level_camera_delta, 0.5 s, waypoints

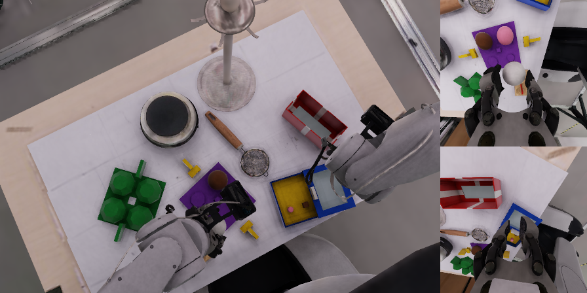R 271 919 128, 16 97 18, 74 0 -67, 20. L -14 906 -8, 26 95 15, 54 -2 -84, 47. Camera 1024, 0 98 18, 100 0 0

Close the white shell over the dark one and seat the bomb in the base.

R500500500500500500499 L476504460501498500495
